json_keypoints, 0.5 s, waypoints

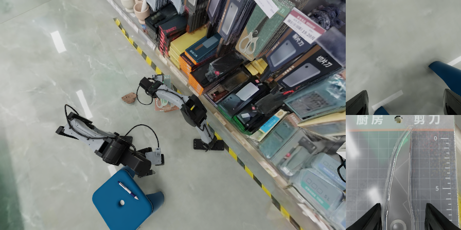R 352 13 103, 57 -13 -81, 3 -98 18, 42. L -133 13 255, -18 -42 -89, -95 -17 28, 72. Camera -108 -102 957, 31 4 -95, 5 -100 -3
{"right": {"points": [283.4, 29.1, 200.2, 351.1, 43.8, 97.4, 353.2, -17.3, 108.9]}, "left": {"points": [-111.4, 64.3, 361.0, -177.0, 5.8, 267.2, -89.7, 21.2, 241.8]}}

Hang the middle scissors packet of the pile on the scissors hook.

{"right": {"points": [287.5, 38.4, 200.3, 362.8, 36.2, 106.4, 363.5, 16.5, 109.5]}, "left": {"points": [-110.1, 67.1, 369.4, -176.8, 6.2, 277.9, -89.8, 20.8, 251.2]}}
